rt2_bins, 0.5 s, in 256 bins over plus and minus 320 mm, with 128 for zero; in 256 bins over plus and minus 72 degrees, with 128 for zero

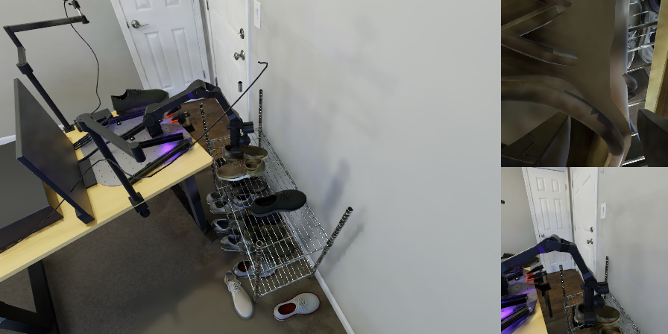R 350 -207 -210, -8 -6 -100, -56 -82 9, 34. Camera -214 -1031 818, 42 50 -76, 77 -64 0

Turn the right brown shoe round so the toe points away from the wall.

0 128 128 125 128 128 128 153
